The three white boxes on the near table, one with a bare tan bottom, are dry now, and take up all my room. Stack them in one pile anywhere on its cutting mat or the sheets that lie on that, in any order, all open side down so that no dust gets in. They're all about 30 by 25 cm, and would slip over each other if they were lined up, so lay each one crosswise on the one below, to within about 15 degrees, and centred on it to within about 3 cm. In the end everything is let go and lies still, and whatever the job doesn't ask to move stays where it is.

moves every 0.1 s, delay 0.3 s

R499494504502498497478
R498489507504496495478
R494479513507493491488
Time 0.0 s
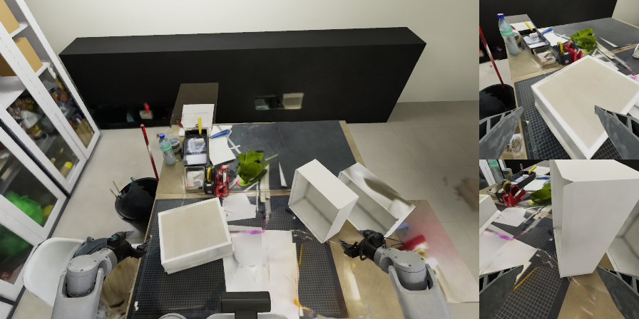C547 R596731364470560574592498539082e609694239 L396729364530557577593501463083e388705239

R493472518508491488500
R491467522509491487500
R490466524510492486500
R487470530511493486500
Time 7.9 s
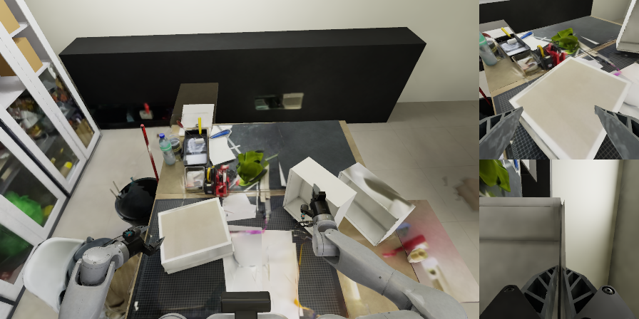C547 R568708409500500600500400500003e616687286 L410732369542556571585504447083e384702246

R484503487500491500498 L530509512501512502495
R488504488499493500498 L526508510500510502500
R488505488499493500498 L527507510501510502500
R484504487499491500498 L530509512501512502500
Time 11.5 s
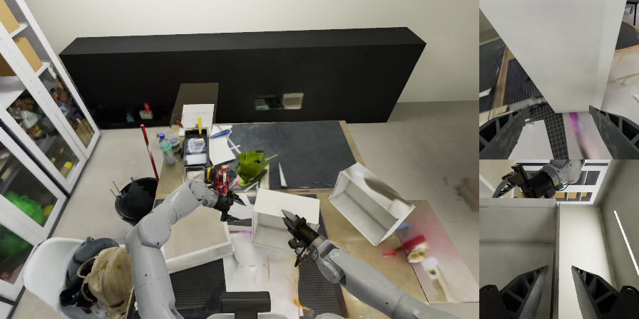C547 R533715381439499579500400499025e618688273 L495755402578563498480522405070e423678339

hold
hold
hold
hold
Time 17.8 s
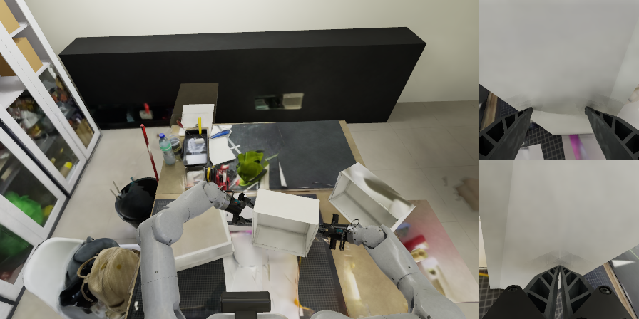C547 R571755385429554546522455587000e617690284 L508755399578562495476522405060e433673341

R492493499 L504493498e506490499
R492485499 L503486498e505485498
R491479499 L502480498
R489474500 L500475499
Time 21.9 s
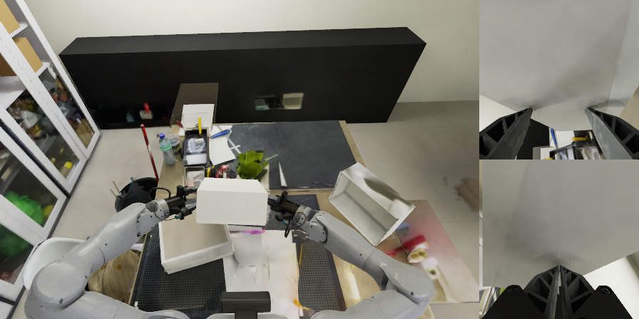C547 R515719404420505560509403521000e610694304 L451714401569537562491590456060e389653294

R454505493512493501500 L478509486512498498500e484537474
R456505492511492501500 L481508488511498497500
R458507491511492501500 L483509488511499497500
R456507490512492501500 L480513487512499498500
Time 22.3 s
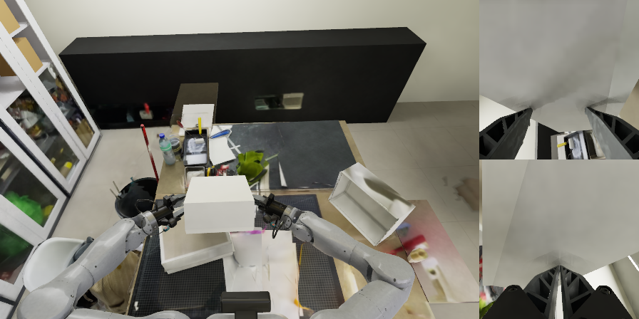C547 R500721405417496555506400502000e603699314 L437718398566524571494596474060e381665283

R459508489510493501500 L484514488510499499500
R460509489511493501500 L485515488510499499500
R458511488513492501500 L483518487512498499500
R462511488510492501500 L486517489509498499500
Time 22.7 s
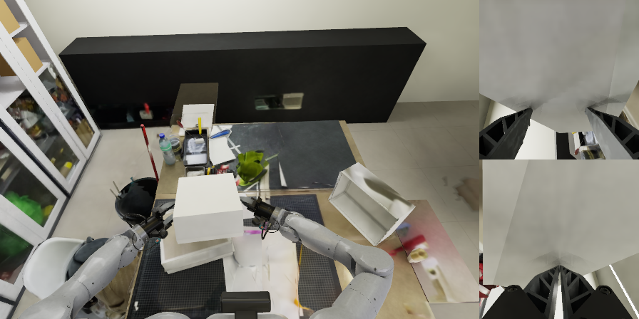C547 R490724406414489550506401487000e596703321 L427722394563511577496599489060e379673278

R463514487510492502500 L488520488509499500500
R464514487511492502500 L489520488512499500500
R464516486509492501500 L489522489510498499500
R470513486508493501500 L494518491507499499500
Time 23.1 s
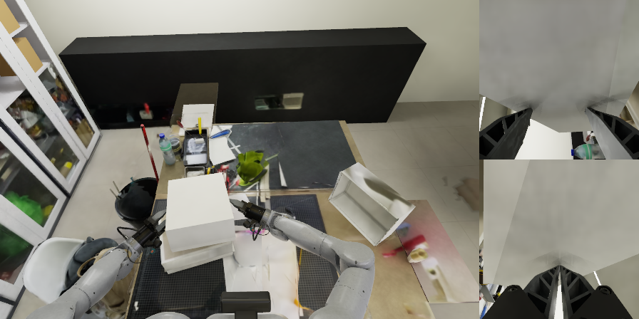C547 R479729406412481543506404471000e587708327 L417728391559499581496600505060e377679277

R474511485507494502500 L498514493505500500500
R477510485505494502500 L500512494505500500500
R478508485503494501500 L502510494504501500500
R480506486503494501500 L504508495503501500500
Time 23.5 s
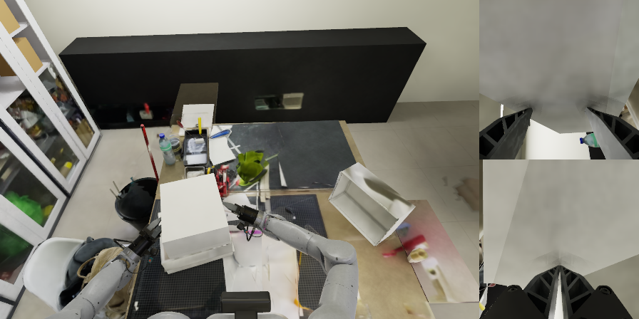C547 R471735406410474535509410457000e575714332 L410736387555487582493598520060e377692275

R483502486502495501500 L506503497
R484503486501495501500 L507503497
R485503486501495501500 L507504497
R485504485501495501500 L507505497501502499500
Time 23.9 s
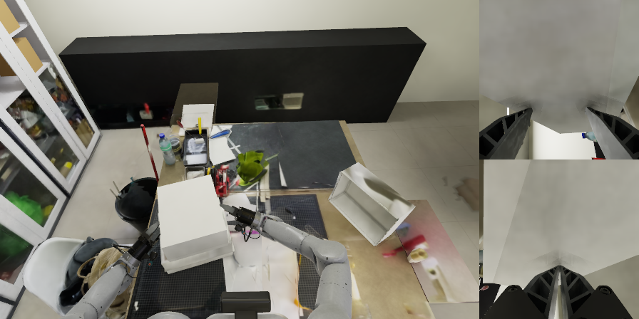C547 R468738406410472532511413452000e570716333 L407740386554483583492596525060e378698274

R485504485501495501500 L507505497
R485504486501495501500 L508505497502502499500
R485504486501495501500 L508504497
R486502486500495501500 L508502498
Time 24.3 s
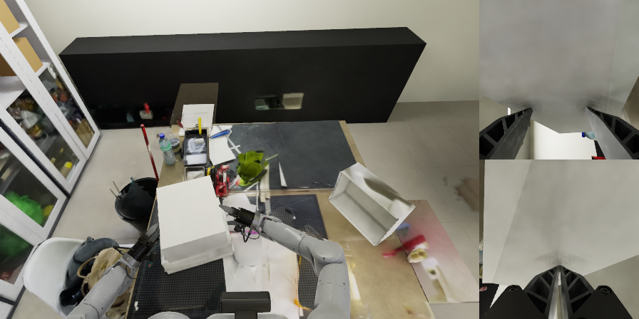C547 R468739406409471531511413451000e568717333 L406741385554483583492596526060e378700273

R486500486500495500500 L508500498
R487499486500496500500 L509500498
R487499486500496500500 L509500498
R487499485500495501500 L509499498
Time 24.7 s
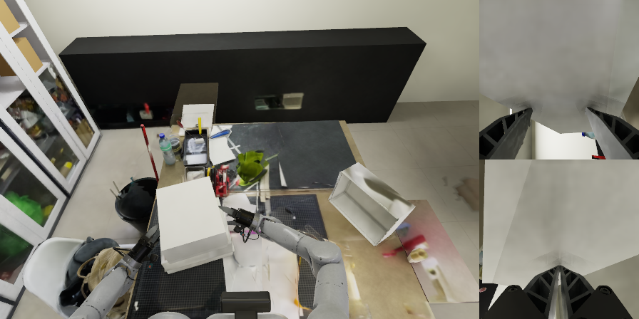C547 R467741405409470530512414451000e566718333 L406743385553481583492596527060e379702273

R487499485500495501500 L509499498
R487499486500495501500 L509499498
R487499486500496501500 L509499498
R487499486500496501500 L509499498
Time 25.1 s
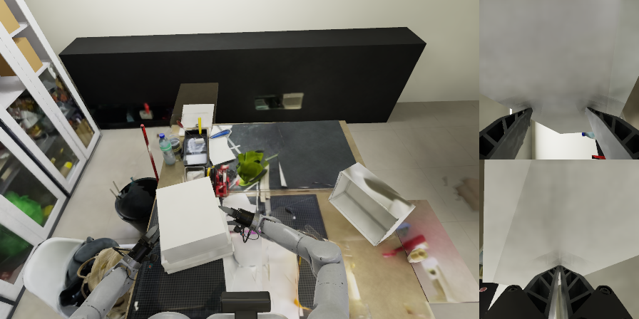C547 R467741405409471530511414450000e567718333 L406743385553481582492596527060e379702273

R487502485501494500500 L509502498
R486506484501492499500 L509506497501502500500
R486511484501492499500 L508510496501502501500
R485513483502492499500 L507512496501503501500
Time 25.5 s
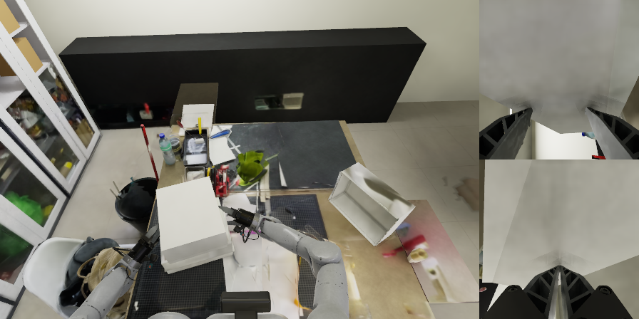C547 R467741405409471530511414450000e566718333 L406743385553481582492596527060e379702273

R485512483502492499500 L507510496501503500500
R485509484501492499500 L508508497501502500500
R486505486501492500500 L509506497
R486504486501493500500 L509505497
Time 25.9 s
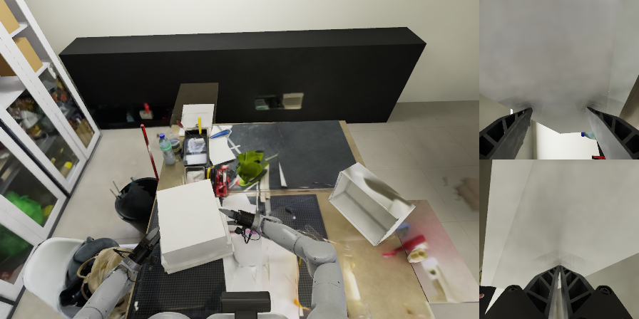C547 R467746404407472524512415449000e563720334 L406747384554481582490595529060e380706273

R491502492500497500500 L506503498
R496500496499499500500 L503501499501501499500
R496500496 L503500500
R500500497 L500499499
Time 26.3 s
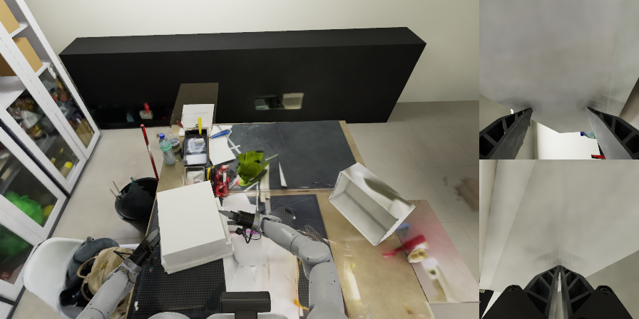C547 R466748404406473520513416448000e559720334 L405749384554481582489595529060e380708273

R504500499 L496498498
R507500501 L494498498
R508501503 L494499499
R505501502 L497499500
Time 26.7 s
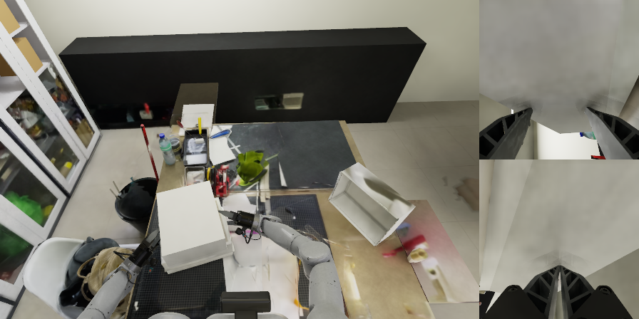C547 R466748403406473520514415449000e559720334 L405749383555480581490595530060e381709273

R505501501 L497498499
R506501501 L496498499
R507501501 L495498499
R507500501 L495498499
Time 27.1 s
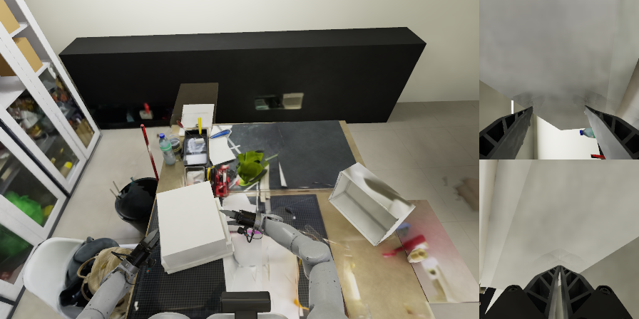C547 R468747404406473519514415449000e559720334 L403749383555480581490595530060e381709273

R506500501 L496498499
R504500500 L498498499
R501501499
hold
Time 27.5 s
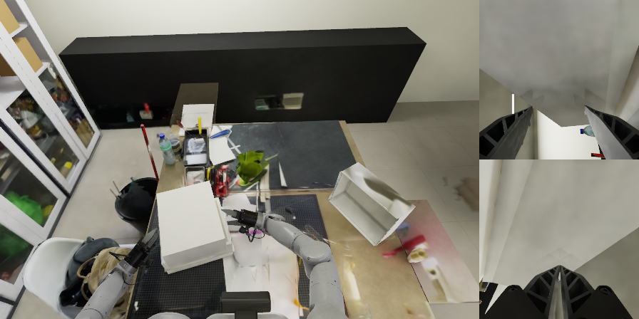C547 R470747405406473519514415449000e560720334 L401749382555480581491595530060e381709273

R501501499
R501501499
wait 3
R509499500500502500518 L496490499499501503500
R518498500499503501518 L493480497497502506500
R527497500497504502540 L492470496496503509500
R530497500497505502540 L495468495495504510500
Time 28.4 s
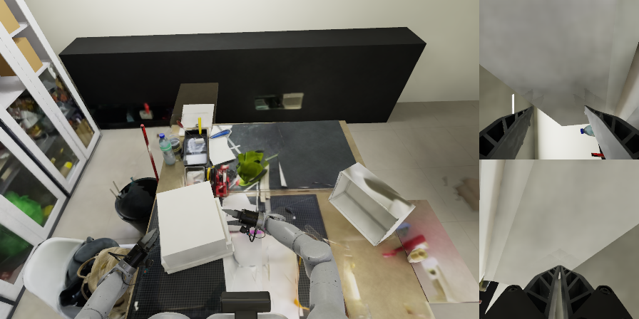C547 R471747405406473519514415449000e560720334 L401748382555480581491595530060e380708273

R530496501497505502531 L496468494494505510500
R531496501497506502512 L503471494492505509500
R531495501497506502500 L510471494490504509500
R530496500497505502500 L513472495490504509500
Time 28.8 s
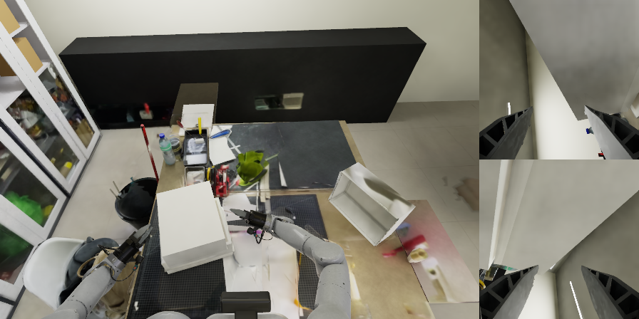C547 R482747404407472525513414451052e571718332 L397735381560490580481595526060e378686276

R530496501497506502500 L521476496490503507500
R531496501497506502500 L528481497489502504500
R530496500497506502500 L531483497489502503500
R530496500497507502500 L532487499489501502500
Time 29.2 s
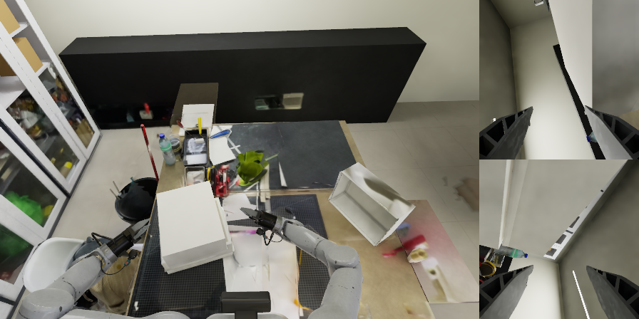C547 R494745405410471533511412454059e580716328 L401723379564507577472595515060e383660281

R530497500497507502500 L535491499489501501500
R530497500497506501500 L536491499490502501500
R530497500497506501500 L536493499490502500500
R531496500497507501500 L537496499490501500500
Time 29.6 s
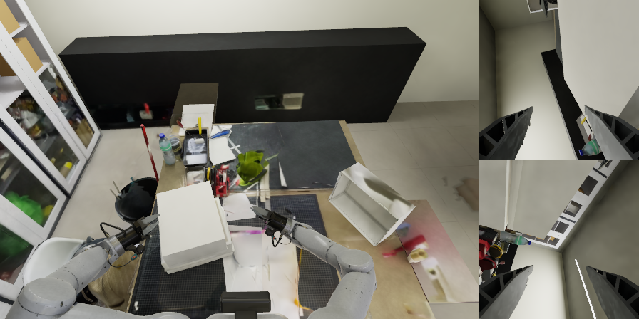C547 R504743405414470541510411456059e588714324 L412718379564520574469595501060e390646282

R530497500497507501500 L537497499490501500500
R530496499497507501500 L537498499490502499500
R530496500497507501500 L537500499490502499500
R530497500497507501500 L537502498490501499500
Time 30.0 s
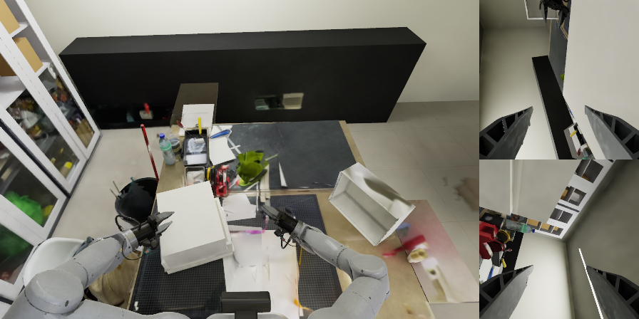C547 R518742405419471551507409459059e596711318 L428716379565532569470594485060e399636283

R530497500497508501500 L537502497490501499500
R530496499497508501500 L538504497490502499500
R529497499497507501500 L537504498490502499500
R530497499497507501500 L537505497489502499500
